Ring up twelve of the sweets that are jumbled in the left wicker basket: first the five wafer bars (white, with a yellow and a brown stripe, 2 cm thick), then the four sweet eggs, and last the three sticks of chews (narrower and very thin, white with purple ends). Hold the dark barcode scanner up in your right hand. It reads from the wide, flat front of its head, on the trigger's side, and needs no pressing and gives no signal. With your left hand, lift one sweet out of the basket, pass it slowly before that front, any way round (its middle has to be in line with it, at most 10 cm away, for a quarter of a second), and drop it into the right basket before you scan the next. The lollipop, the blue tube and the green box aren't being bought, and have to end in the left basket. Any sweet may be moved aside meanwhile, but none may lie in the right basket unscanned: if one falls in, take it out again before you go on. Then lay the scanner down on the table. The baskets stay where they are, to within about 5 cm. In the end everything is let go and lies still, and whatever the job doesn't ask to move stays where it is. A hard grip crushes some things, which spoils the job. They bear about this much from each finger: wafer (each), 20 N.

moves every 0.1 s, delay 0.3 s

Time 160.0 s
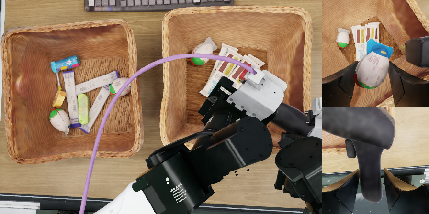C584 R545659230504592539600500490040 L521657261544562565583500444050

L503514519503496499500
L504520520502496500500
L506540525499496502500
L508555529497497503500
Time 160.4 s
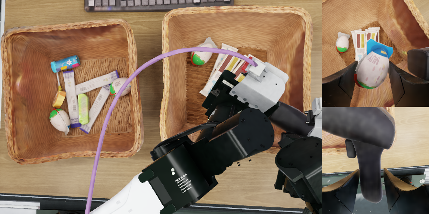C584 R545659230504592539600500490040 L523660265544560567584500445050

L507562527494498504500
L505560522493498504500
L503542516495498503500
L503523512498499500500
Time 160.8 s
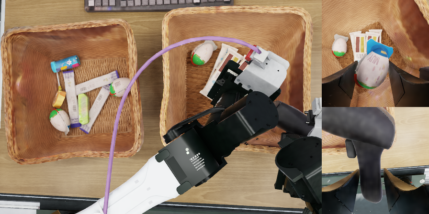C584 R545659230504592539600500490040 L525677271539567563585501447050

L504503510501499498517
L504491510503498496517
L504487510504498496514
L503489509504497497500
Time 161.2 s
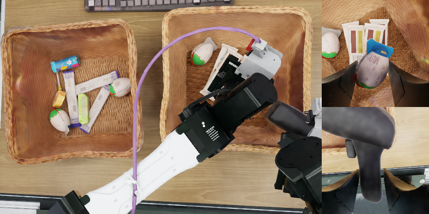C584 R545659230504592539600500490040 L524689272536573558584501446058

L501490509504497498500
L501491509503497498500
L500492508503498498500
L499495506503498499500
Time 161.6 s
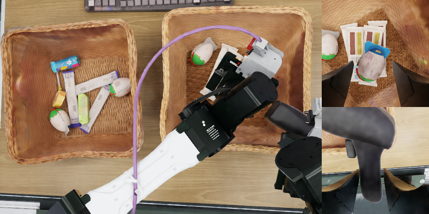C584 R545659230504592539600500490040 L525688273537572558584500446066

L498499504
L497501502
L498502500
L498502498
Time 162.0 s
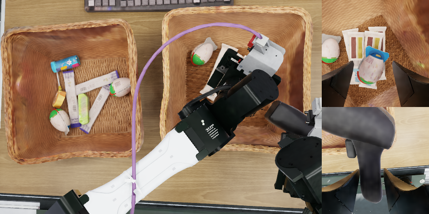C584 R545659230504592539600500490040 L526686275538570561585500447066

L498502498
L499502498
L499503498
L499503498
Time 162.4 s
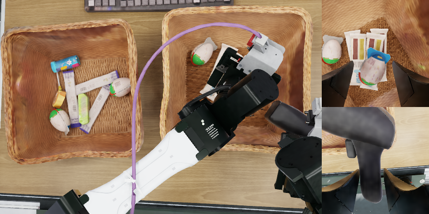C584 R545659230504592539600500490040 L526686275537569562585501448066

L499503498
L499503498
L499503498
L499502498
L499501498
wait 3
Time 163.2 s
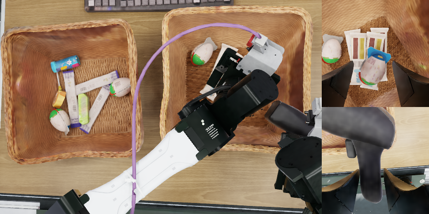C584 R545659230504592539600500490040 L525687275537570561585501448066

L501498500
L501498500
L493490499500502500494
L485483498501504500494
L466466495502510500494
L449446493503515499500
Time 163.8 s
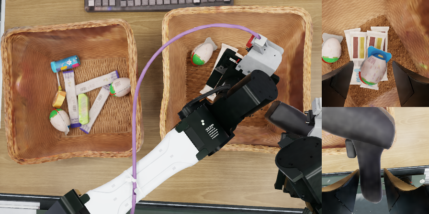C584 R545659230504592539600500490040 L525687275536571561585501448063

L437428494505519497500
L432421493506522496500
L428436487505525497500
L425458481502527500500
